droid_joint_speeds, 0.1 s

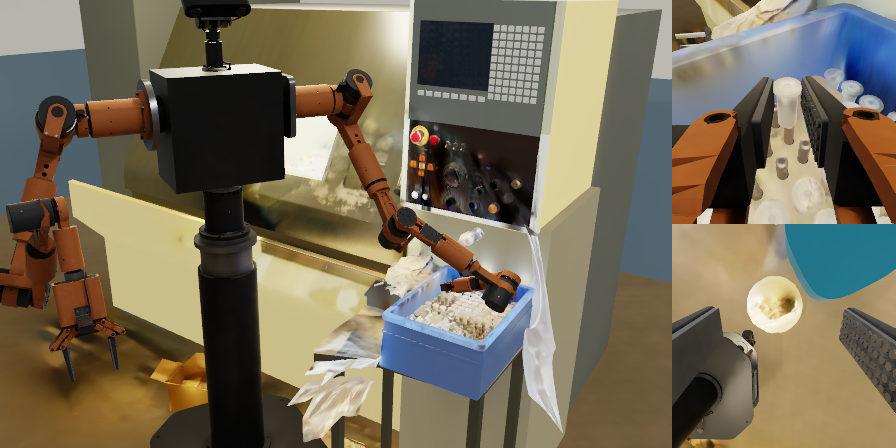R joints 117 -68 -83 -116 29 128 8, 366 -392 282, 25 4 -97, -1 -100 -4, 72. L joints 44 86 3 34 -78 103 -138, 138 630 148, -88 9 -46, 9 100 1, 18. Torso joints 58. Base. Camera 1553 -477 992, -83 43 -34, 46 89 0

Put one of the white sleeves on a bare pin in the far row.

[0.00, 0.00, 0.00, 0.00, 0.00, 0.00, 0.00, 0.01, 0.00, 0.00, 0.00, -0.01, 0.01, -0.01, -0.02, 0.81, 0.000, 0.000, 0.000, 0.00]
